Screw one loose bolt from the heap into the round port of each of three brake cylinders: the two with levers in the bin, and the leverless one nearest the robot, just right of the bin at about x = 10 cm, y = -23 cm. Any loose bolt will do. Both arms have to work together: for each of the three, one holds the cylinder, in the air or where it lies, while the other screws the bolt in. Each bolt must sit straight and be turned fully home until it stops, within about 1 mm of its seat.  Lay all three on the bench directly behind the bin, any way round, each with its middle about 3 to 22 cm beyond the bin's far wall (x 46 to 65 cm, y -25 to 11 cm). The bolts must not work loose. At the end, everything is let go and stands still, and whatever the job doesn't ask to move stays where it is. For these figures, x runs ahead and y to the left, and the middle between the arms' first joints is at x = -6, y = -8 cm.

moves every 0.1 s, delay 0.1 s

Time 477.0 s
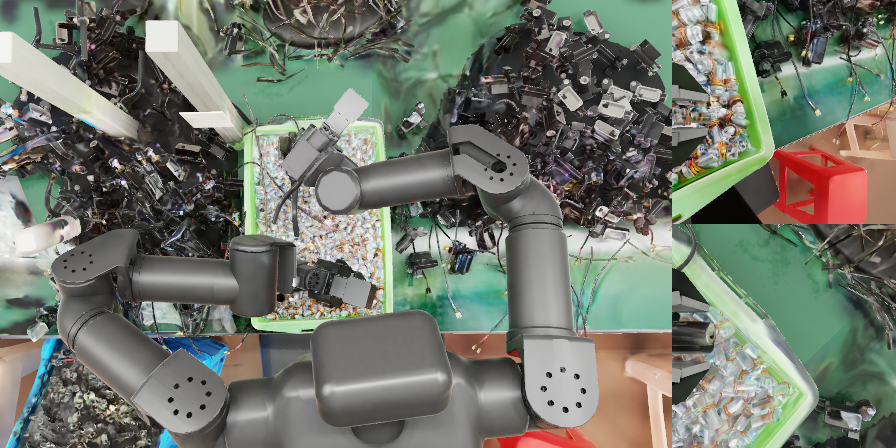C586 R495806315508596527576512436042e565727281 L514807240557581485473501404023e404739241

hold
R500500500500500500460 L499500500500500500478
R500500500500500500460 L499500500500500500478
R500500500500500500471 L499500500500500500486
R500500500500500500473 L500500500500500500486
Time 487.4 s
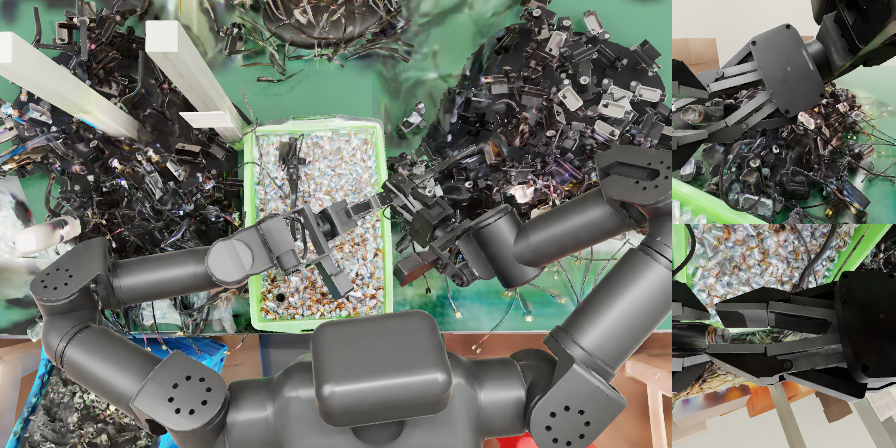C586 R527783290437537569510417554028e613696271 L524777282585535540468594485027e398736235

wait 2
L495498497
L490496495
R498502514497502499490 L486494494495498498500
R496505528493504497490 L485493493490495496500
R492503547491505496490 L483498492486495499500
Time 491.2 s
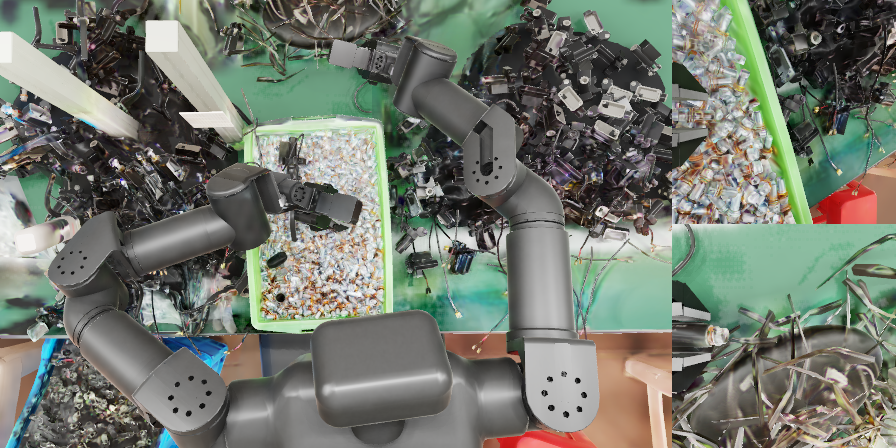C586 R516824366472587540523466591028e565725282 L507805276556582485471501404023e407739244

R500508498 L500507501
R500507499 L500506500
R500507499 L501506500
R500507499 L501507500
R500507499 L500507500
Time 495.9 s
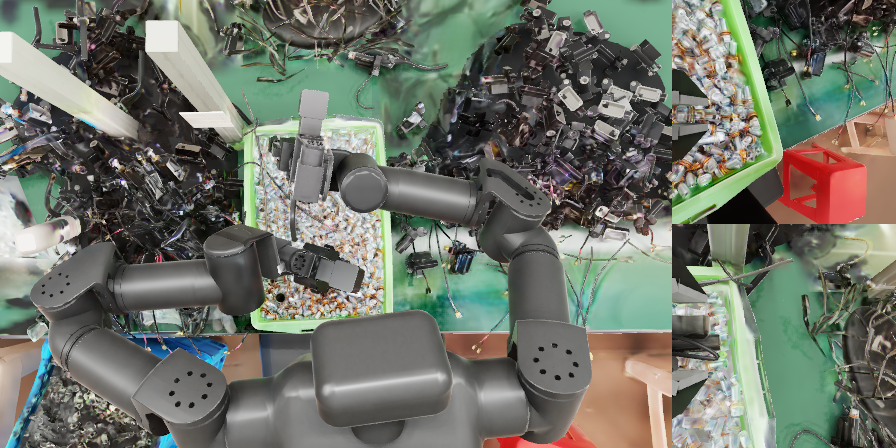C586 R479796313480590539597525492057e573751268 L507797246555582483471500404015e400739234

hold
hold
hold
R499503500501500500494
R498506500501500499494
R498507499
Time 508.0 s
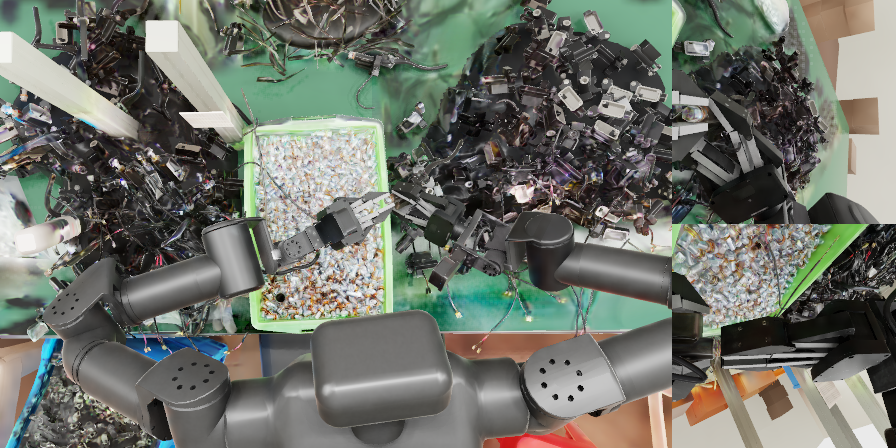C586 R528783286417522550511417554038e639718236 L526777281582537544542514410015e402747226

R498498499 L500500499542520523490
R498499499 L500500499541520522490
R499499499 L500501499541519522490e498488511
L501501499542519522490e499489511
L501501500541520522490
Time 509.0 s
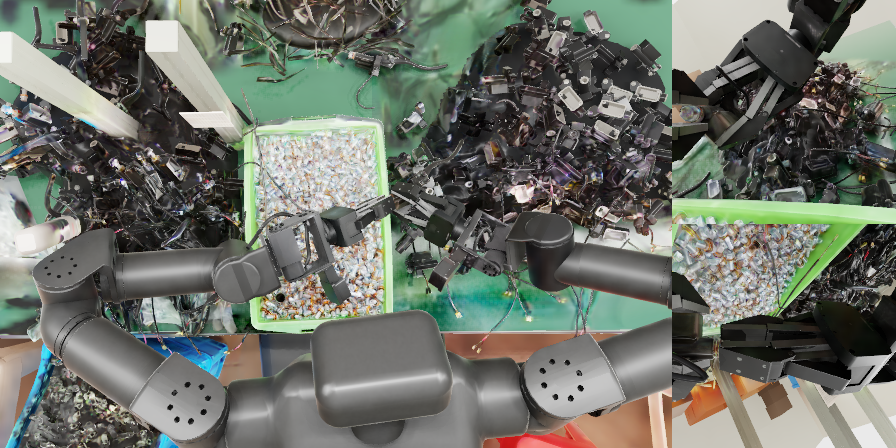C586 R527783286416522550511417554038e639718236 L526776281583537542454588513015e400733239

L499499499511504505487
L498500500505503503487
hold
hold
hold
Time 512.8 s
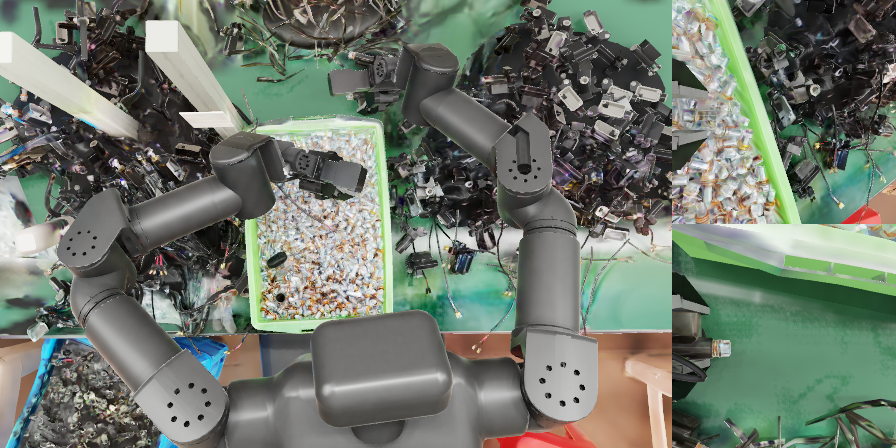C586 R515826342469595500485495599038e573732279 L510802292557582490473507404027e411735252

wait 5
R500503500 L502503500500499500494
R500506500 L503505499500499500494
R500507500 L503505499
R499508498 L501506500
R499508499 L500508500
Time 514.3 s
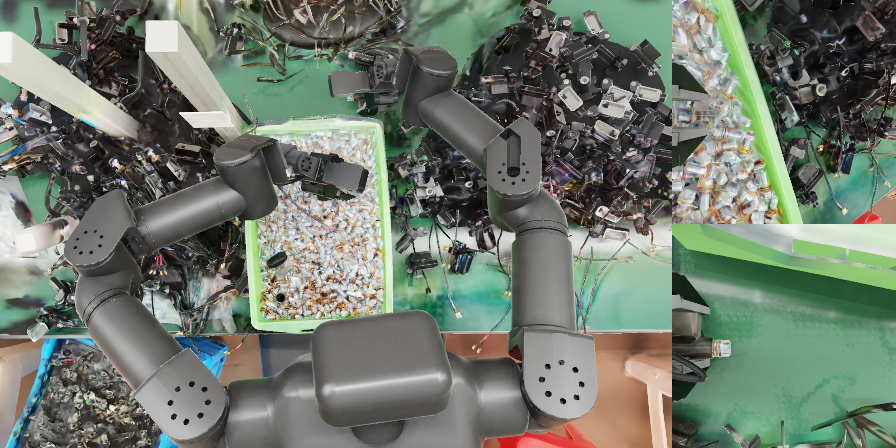C586 R515830343468595500485495599038e570734278 L511806292557582490475506403022e413737252

R500507499 L500503500
R500507499
R500507498
R500507498
R500505498
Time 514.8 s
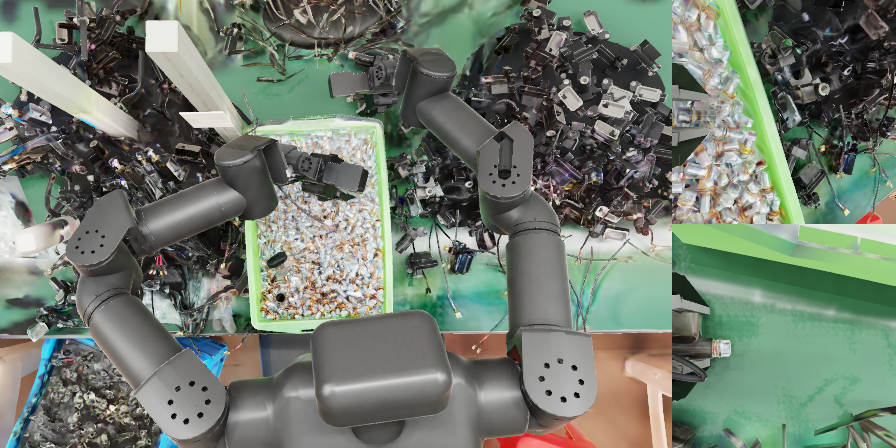C586 R515832343468595501485494599038e567736277 L511807292557582490475506403022e413737252

R500504497
R500503497
R500503497
R500503497
R500503498
R500502499
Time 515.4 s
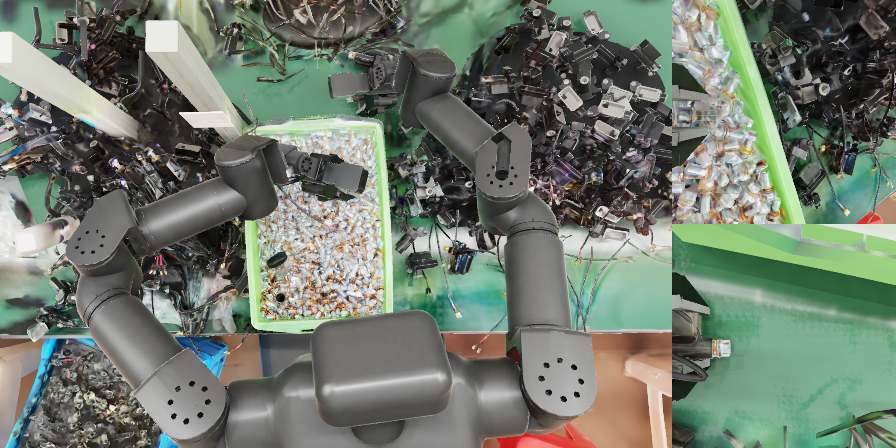C586 R515833343468595500485494599038e567736277 L511807292557582490475506403022e413737252

hold
hold
hold
R500500500499500500514 L500500500500499500478
R500500500500500500510 L500500500500499500478
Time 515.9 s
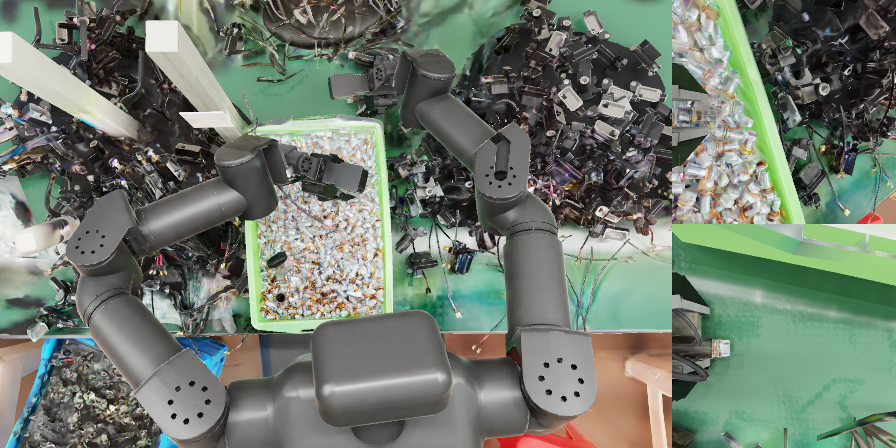C586 R515834343469595500484495599038e566737277 L511807292557582491475507403019e413737252

R500500500500500500507 L500500499500500500487
L500501499499500500487
R501499502 L500501500499500500487
L499500500
hold
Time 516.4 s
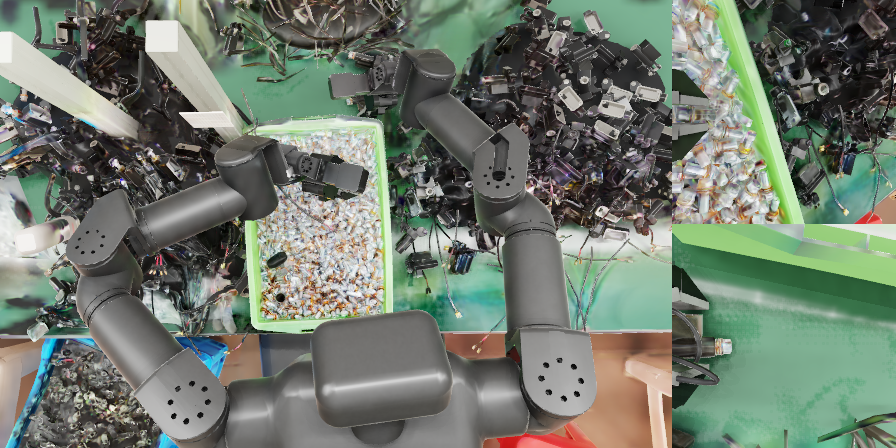C586 R515834343469595499485495599046e567736277 L511807292557582490475506403015e413737252

R501483500 L500492500
R502467500 L500484500
R504446503 L500472501501499499490
R503435502 L500466502
R507431494504489501500 L500464499502494496490
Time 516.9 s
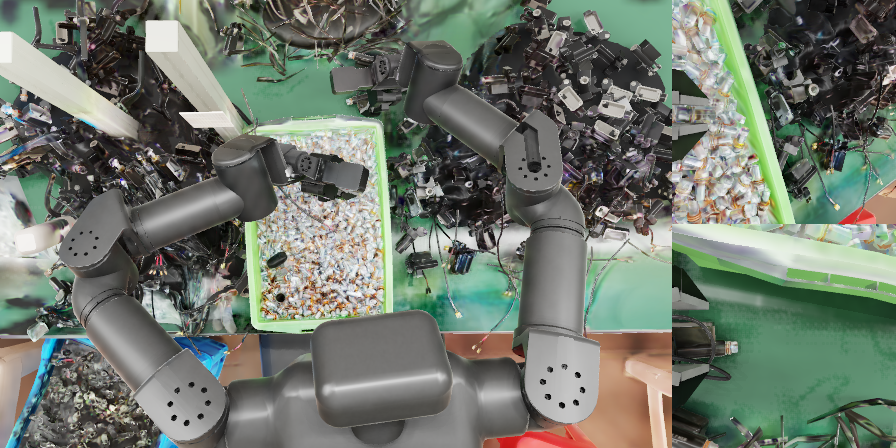C586 R517820342469595499485497599046e578728280 L511801291557581490476505403015e411735251

R511435484506480500500 L501465496502489493490
R520452471507471498512e548474492 L500471491501486491490
R522466462508464497512e545482487 L501475489501484490490
R523480457508462498509 L500479488499483493490
R523486458509461498500 L500479487497482497490e496512485
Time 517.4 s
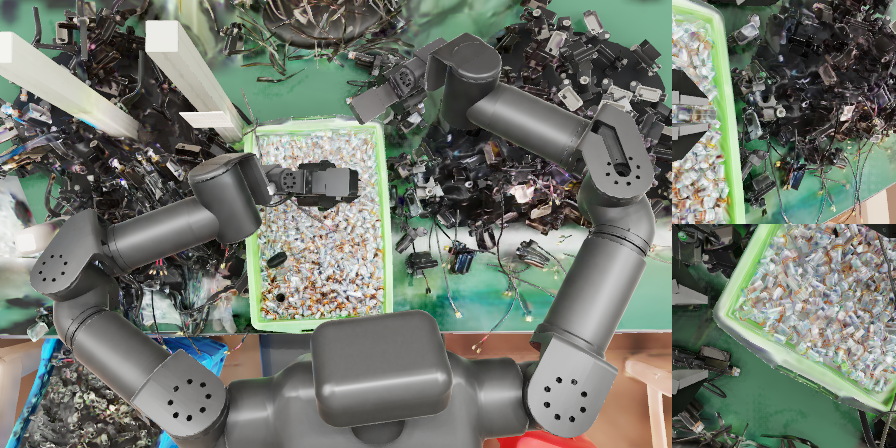C586 R524795329473596495441487579056e600713278 L511786288567574507501509400015e404734245

R525493458508462497500 L500479488494484502490e508513500
R523496458508462497500 L502480488491486506490
R522499459508462497500 L503481493490488509490
R521500459508461497500 L503482494490490510490
R520502459508461497500e515501489 L503483498489491510490e531487536
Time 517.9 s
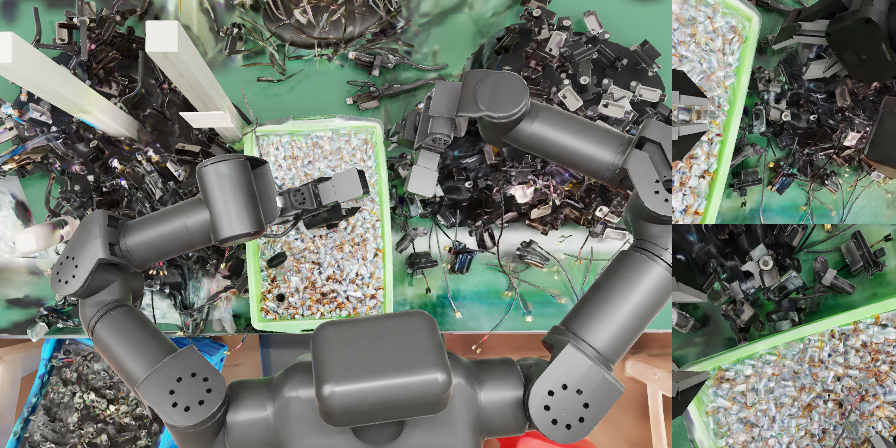C586 R536792307482598494403483518058e613707271 L510778281555582513528496404015e411739249

R518503459508462497500e514504489 L504485497487491511490e515457539
R516505457508462498500 L499487501487489515490e510438540
R514506457508461498500 L499489500487489517490e514436536
R514508457508461497500 L505495506489491516490
R514509457508461497500 L512501509492493513490
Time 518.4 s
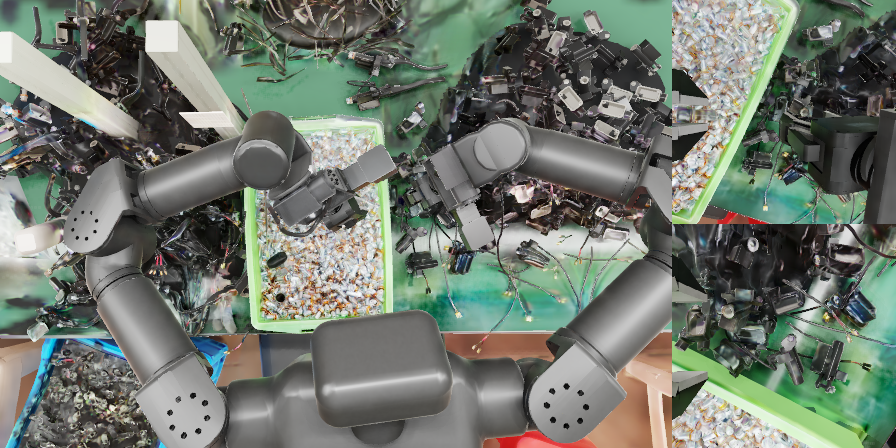C586 R545795286490599501416492447058e619708267 L512772278536593500545482413015e422724264

R513511456507462498500 L516505510496496507490
R513514455507461498500e506515493 L516506511
R512517455507461497500e504520493 L510504507
R510518454507462497500 L504501502
R509526456507462498500 Le498491501
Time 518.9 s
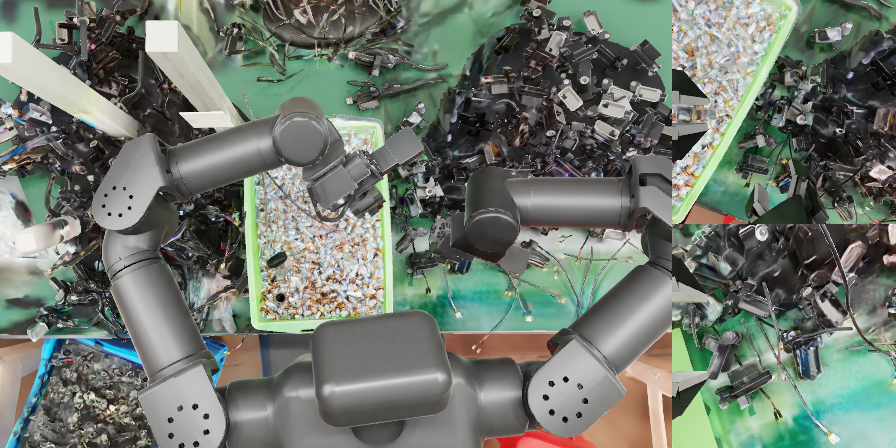C586 R552802266492599511471508405058e621713264 L518774282528596496551482416015e432716271

R508534457506462497500 Le498489501
R504539471502478498500 L499498502
R499539487498493499500
R500524498
R501508498
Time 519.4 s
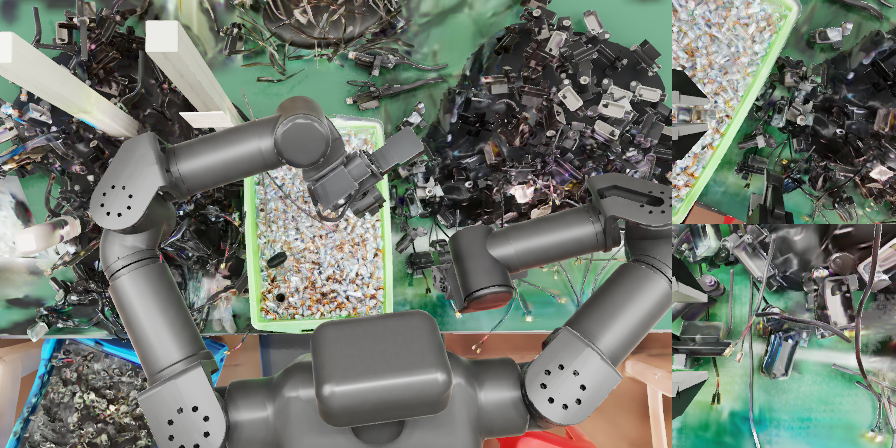C586 R554819254490598515512516402058e618724263 L518774282527596496551482416015e432714271

hold
hold
hold
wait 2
R499503501500501500494
R497506500499502500494
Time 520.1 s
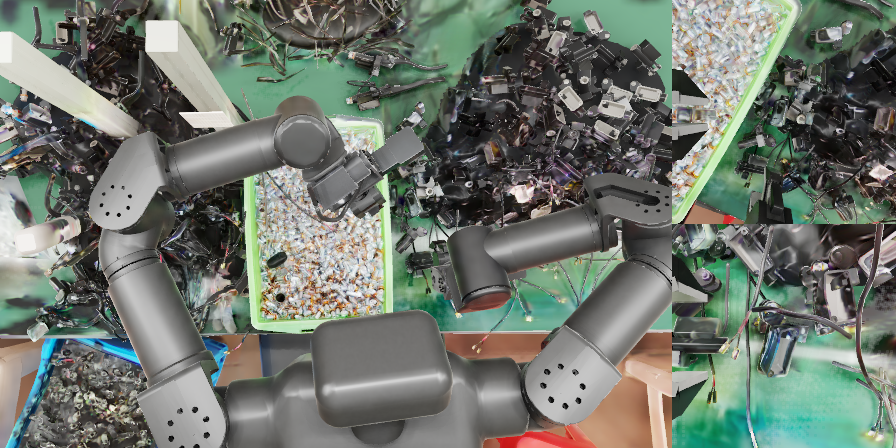C586 R554820254490598514512515402058e618725263 L519774282528596496551482416015e432714271

R497506500
R497505501
R498506501499501500500
R498505500e494498506
R499506500e494498506
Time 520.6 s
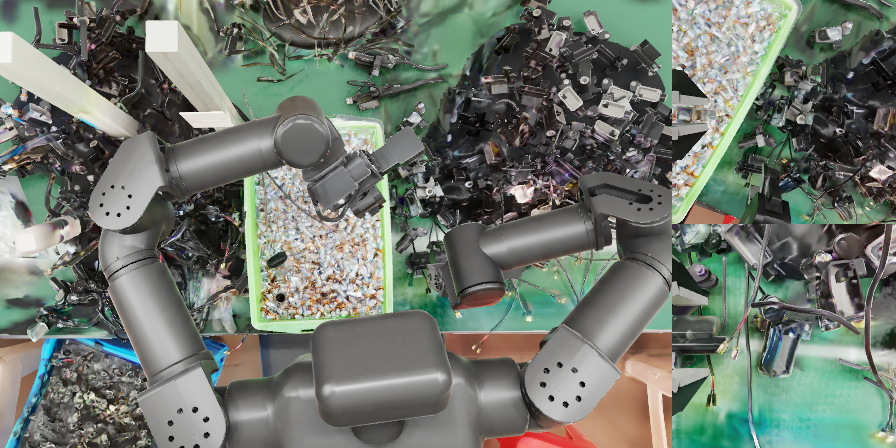C586 R552823254490599512510513401053e616726264 L519774282528596496551482416015e432714271

R499506502
R500505502
R499506501
R499507500
R499506500
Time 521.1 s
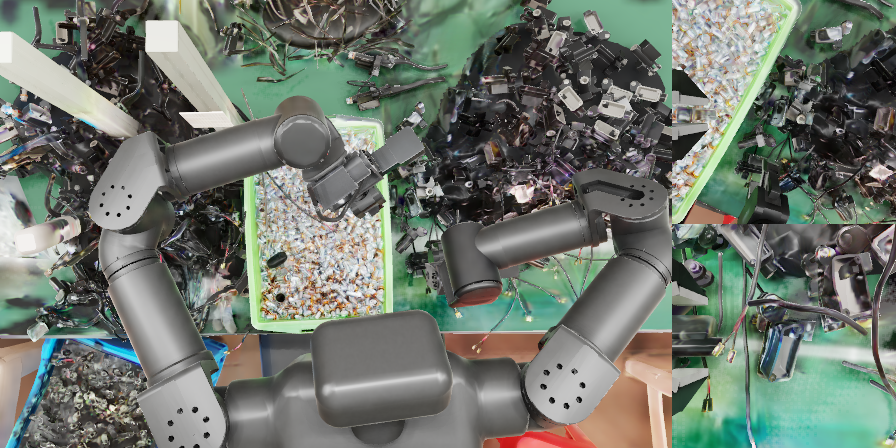C586 R552826254490599513510514401053e615726265 L519774282528596496551482416015e432714271

R499506500
R499506500
R499505499
R499506500
R499507500
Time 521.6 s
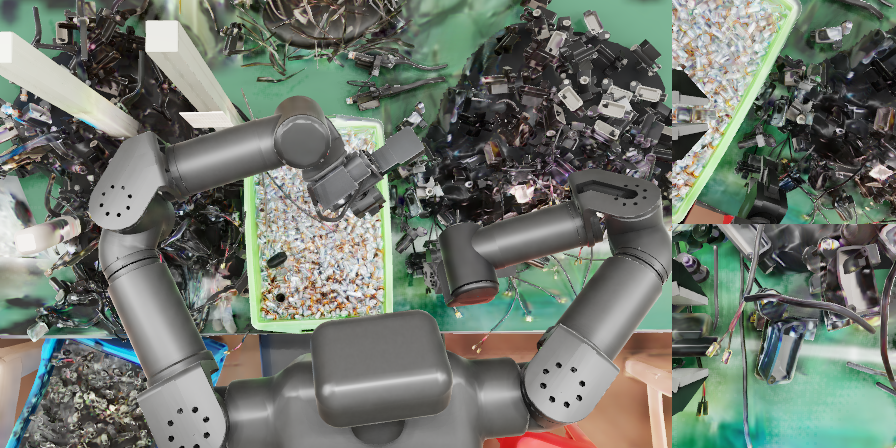C586 R551828255490599513510514401053e614727266 L519774282528596496551482416015e432714271

R499506500
R499505500
R499503500
hold
hold
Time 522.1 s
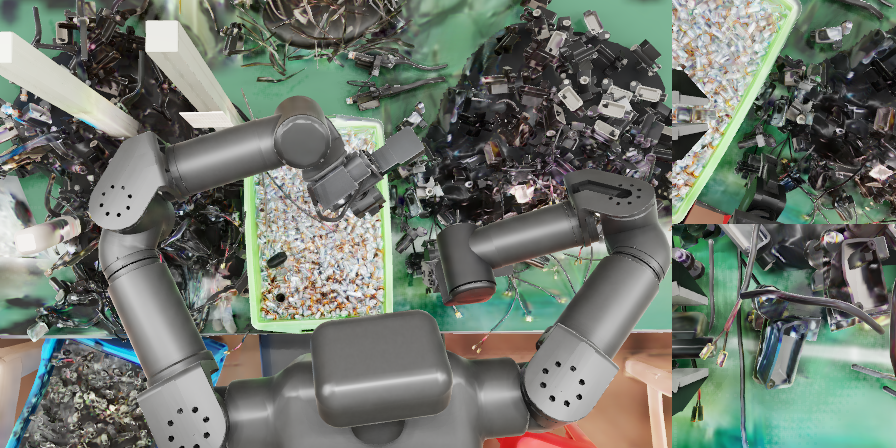C586 R551831255490599513510514401053e613729266 L519774282528596496551482416015e432714271

hold
hold
R500500500500500500460
R500500500500500500460
R500500500500500500460
R500500500500500500462
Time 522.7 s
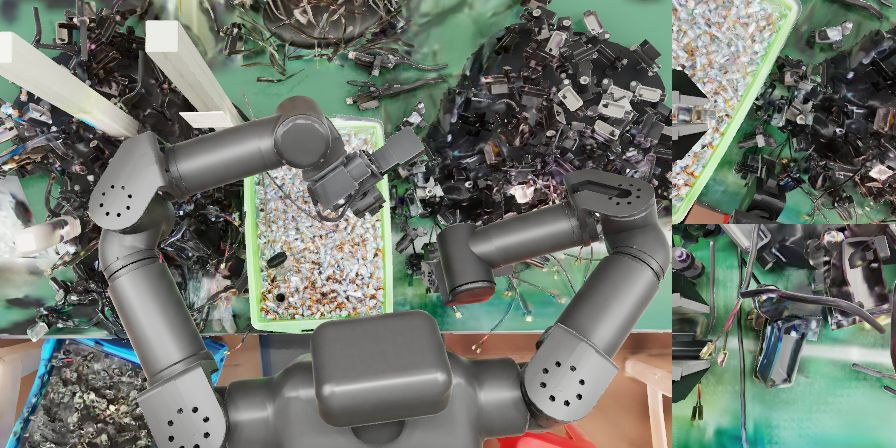C586 R551831255490599513510514401040e613728266 L519774282528596496551482416015e432714271

R500500500500500500462
R500500500500500500462
R502483498
R503467495
R500450502497508505490
R498442508493515510490
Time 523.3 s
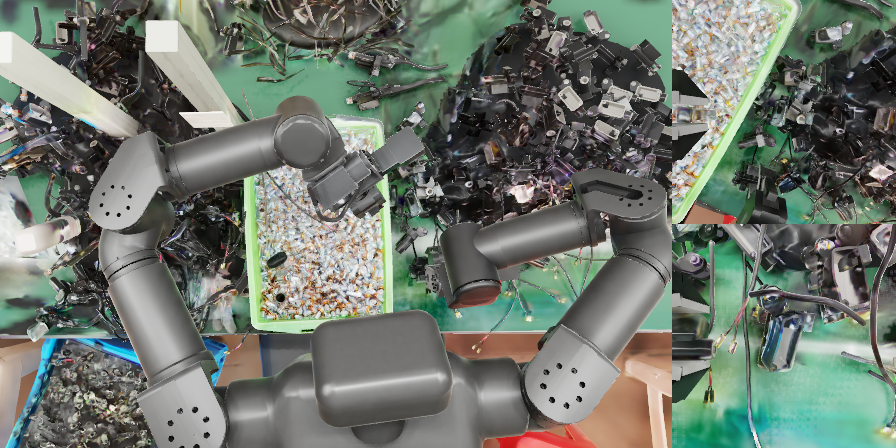C586 R552822252491599510507510401039e616725264 L519774282528596496551482416015e432714271

R495453520490524516490
R493468526487530519490
R495479528485532519490
R495483529485532519490
R496487527484532519490
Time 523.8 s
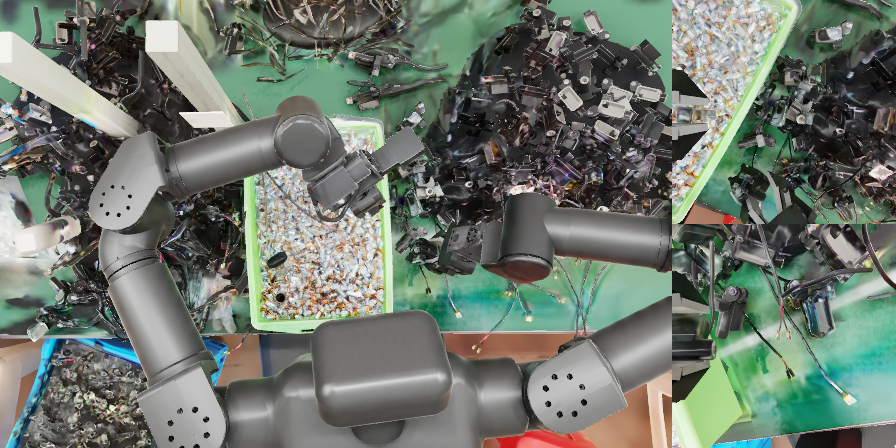C586 R549804260462592496463481409039e634712247 L519774282528596496551482416015e432714271

R496489525484532519490
R496490524483532519490
R495489522483532519490
R495489521483532518490
R495490518483531519490
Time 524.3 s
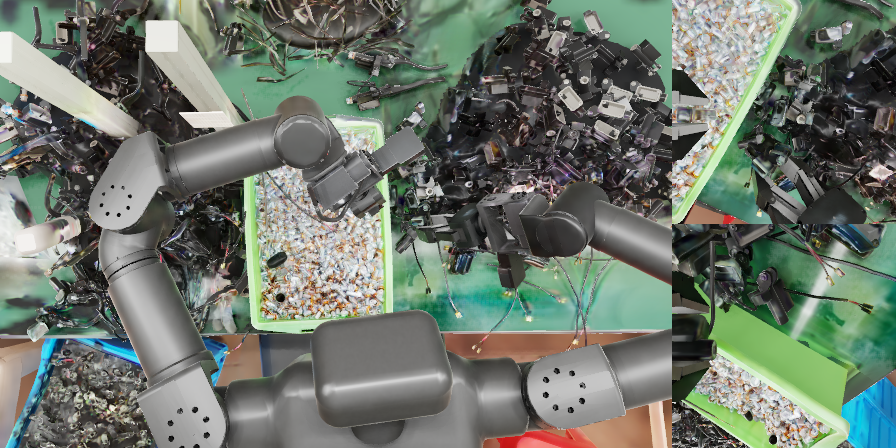C586 R544797272430571502436438454039e640711234 L519774282528596496551482416015e432714271

R495490517483531519490
R495490515482531519490
R494489514482530519490
R493488512482530519490
R491487511482530519490
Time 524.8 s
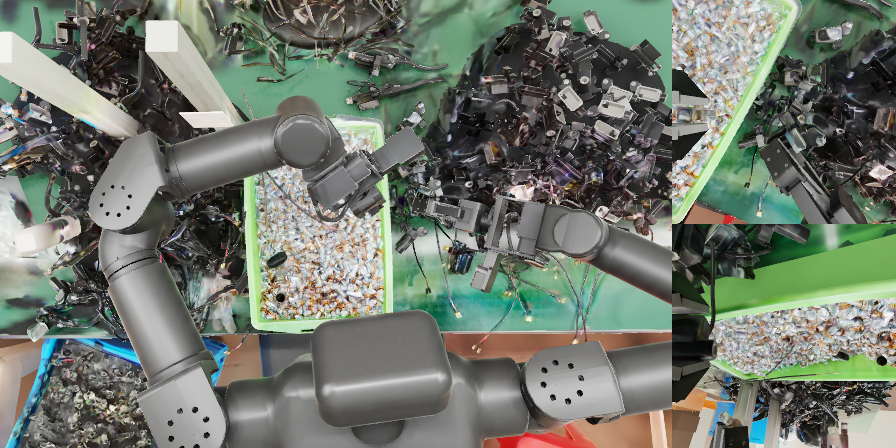C586 R541791281417549526451413506039e642711228 L519774282528596496551482416015e432714271

R490487509483530520490
R486487507483530520490
R482487504482529520490
R472490494488518514490
R466493486494508507490e490527514
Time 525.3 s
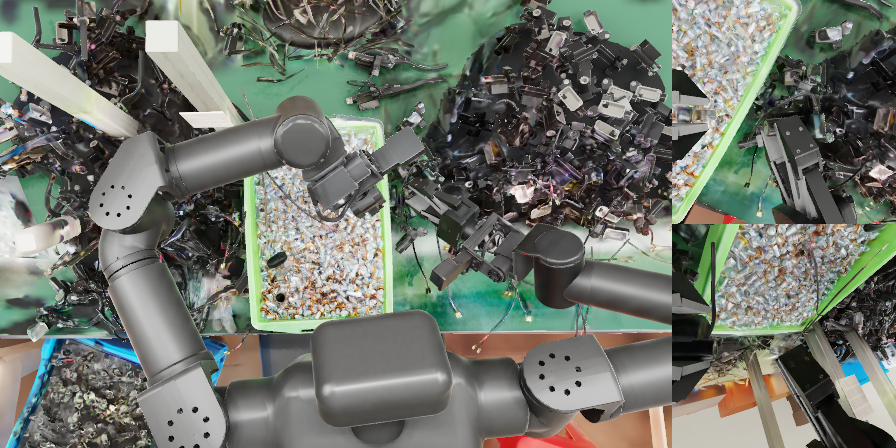C586 R535784288428533561504414551039e641715229 L519774282528596496551482416015e432714271

R477495489497503504490e494519505
R491498494
hold
R499498501
R500497502
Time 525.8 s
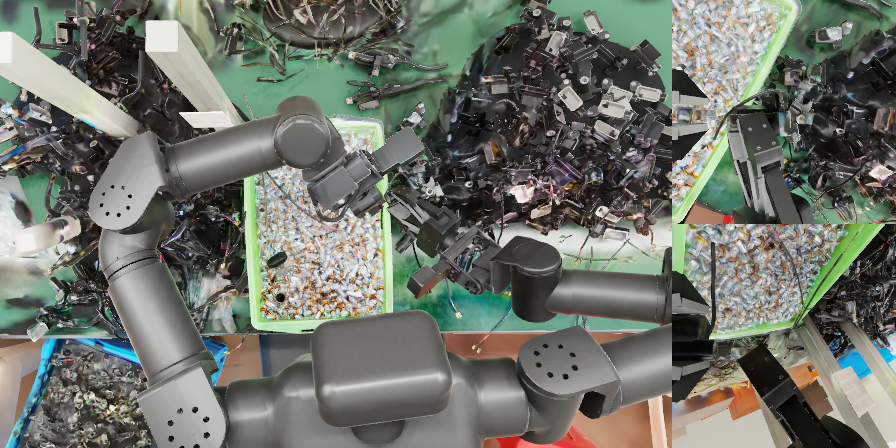C586 R528783285430533564511417555039e639721232 L519774282528596496551482416015e432714271

R500497501
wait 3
L502500500
L505500499
L507501499
L507501498
L505501500
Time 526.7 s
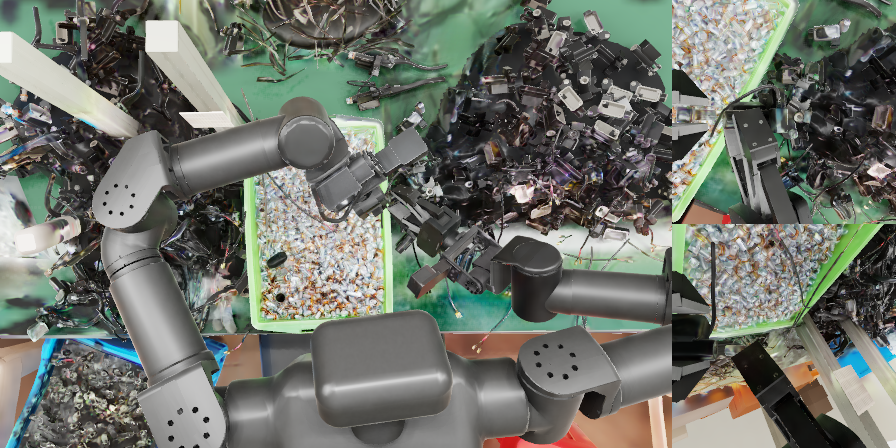C586 R528783285430532564511417554039e639721232 L520774281528596496551482416015e433714272

L504501500
L504501501e504494502
L504501502e504494502
L504502504
L505503503
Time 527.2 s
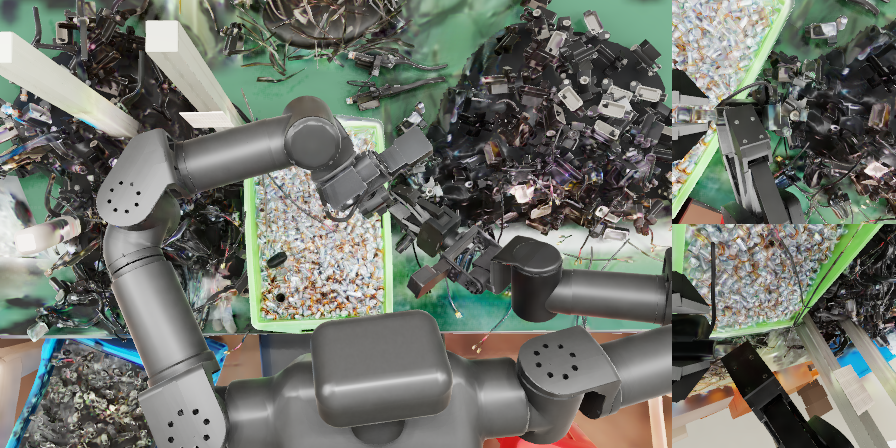C586 R528783285430532564511417554039e639721232 L522774282528596496551482416015e435712272

L505503504
L506504504
L504503503
L501502501
hold
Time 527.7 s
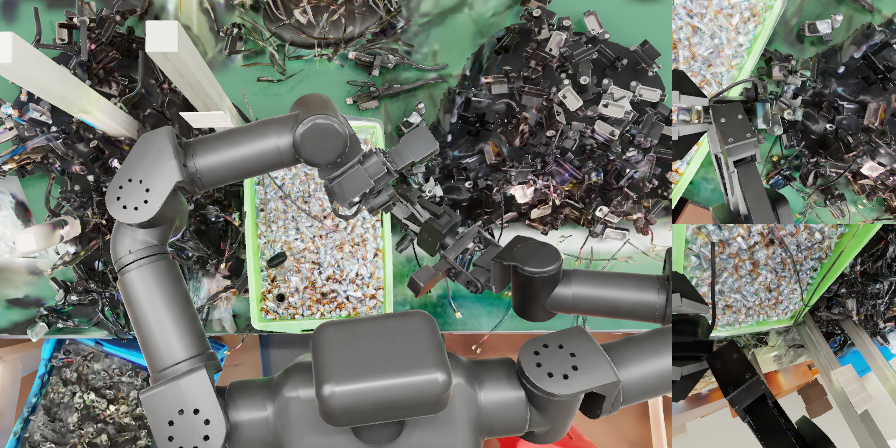C586 R528782285430532564511417554039e639721232 L525775283528596496551482416015e437713273

Le501496501
Le501496501
hold
hold
hold
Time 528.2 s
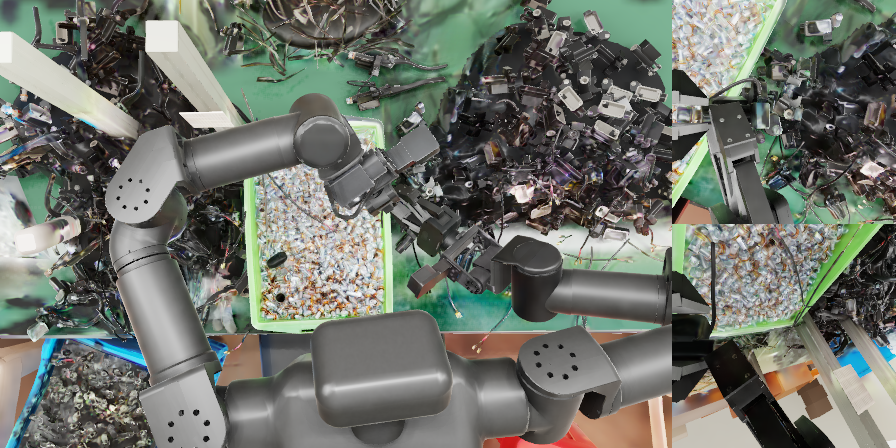C586 R528783285430532564511417554039e639721232 L525775283528596496551482416015e435713272

L499500501497496492514
L499500501495492485513
L498500501492485477511
L500499497490482471500
L497501496490478471500
L498501494490477472500
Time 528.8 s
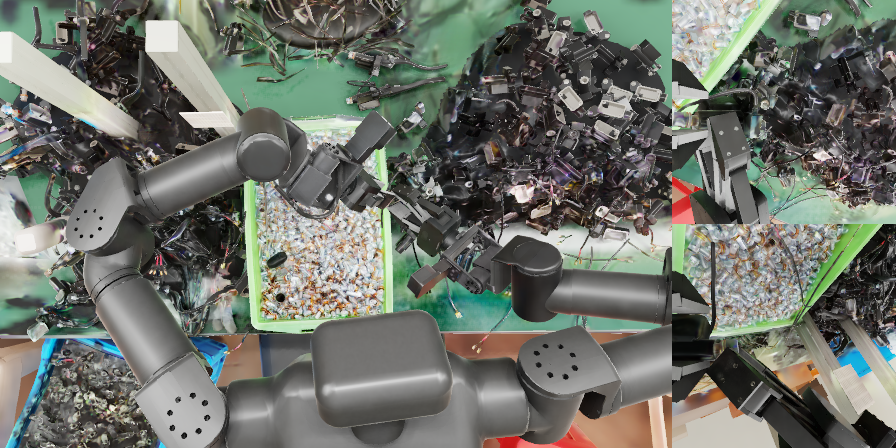C586 R528783285430532564511417554039e639721232 L524775285560580497557454432026e418727260

L499502492490476473500
L498503493490474475500
L500503491490472477500
L500503490490471479500e489531441
L502502488491476483500e498528452
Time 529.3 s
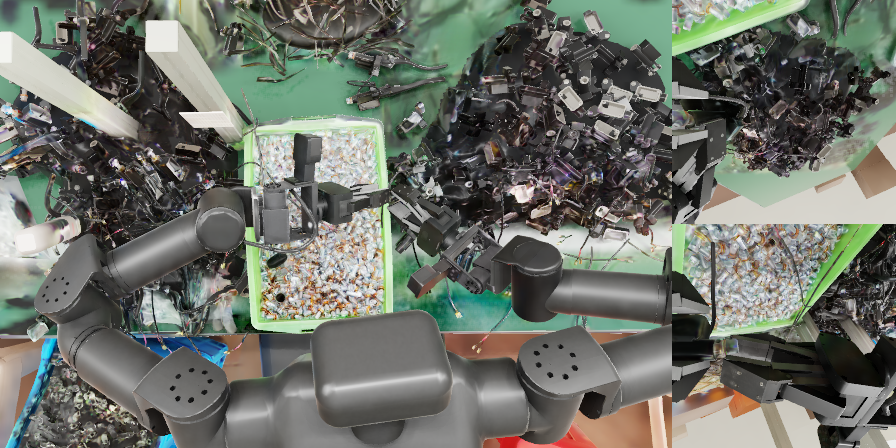C586 R528783285430532564511417554039e639721232 L523776285584547526553421469027e402743233

L503502490492480487500
L503500494496489493500
L503500494498498497500
L502497499
L502497500
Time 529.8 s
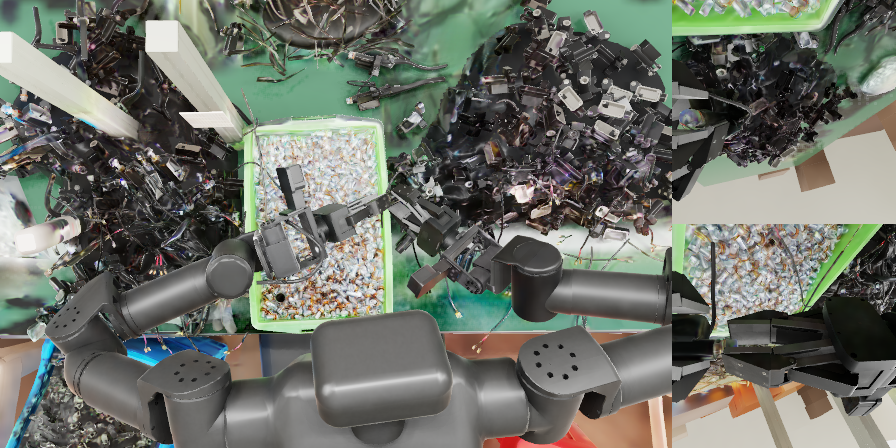C586 R528783285430532564511417554039e639721232 L523777282583538542547412488027e402751219

L501498500
L501497500
L501498500
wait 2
L501499500500500500474
L501499500500500500474
L501500500510504505484
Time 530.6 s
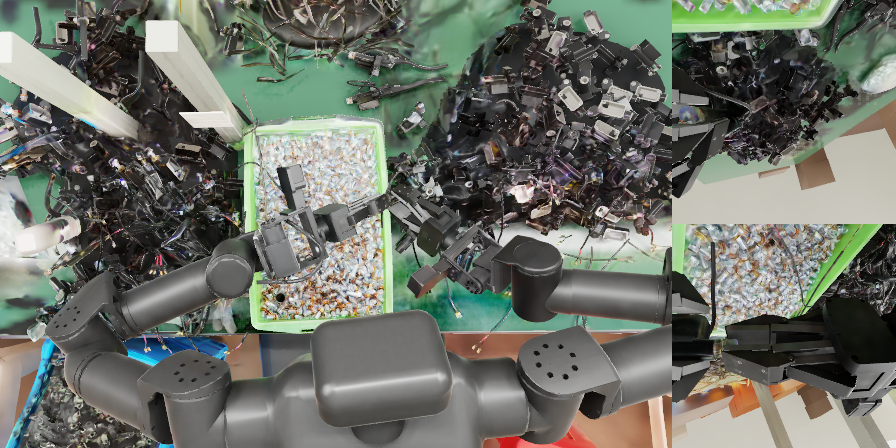C586 R528783285430532564511417554039e639721232 L523776282583538541546412488016e402750220

L501500500520509510486
L501500500532514516486
L500500500540518520486
L500500500542519521490
L500499499542519522490e499495507
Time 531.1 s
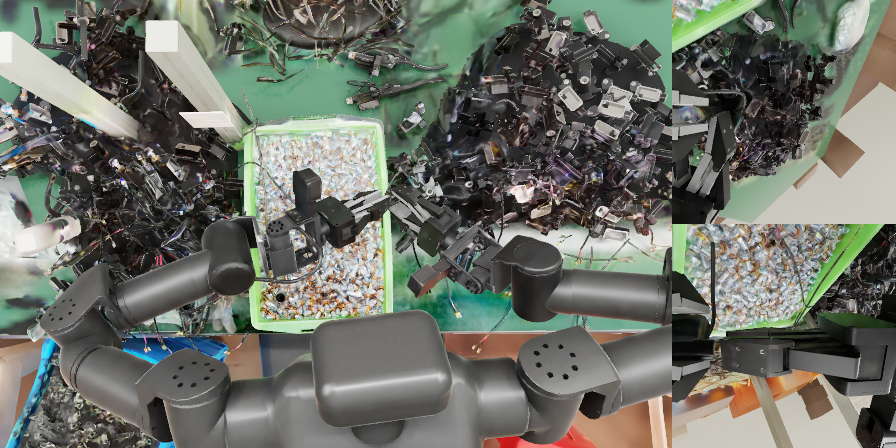C586 R528783285430532564511417554039e639721232 L524777282583537542556446437015e401748224

L501500499542519522490e499496505
L501500500542518521490
L502501500542518521490
L502501500542519521490
L501501500542519522490
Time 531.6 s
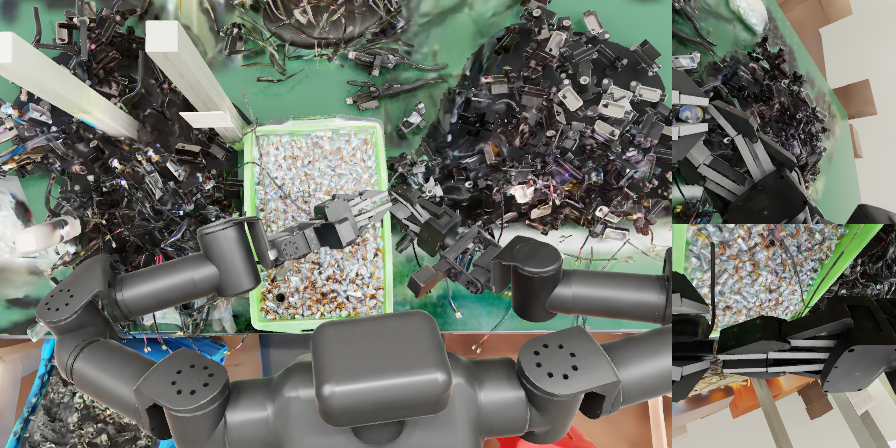C586 R528783285430532564511417554039e639721232 L524776282583536542532531410015e400744228

L500501500542519522490
L499501500542519522490e498491507
L499502500542518521490e498492506
L499502500542518521490
L499502500542519522490
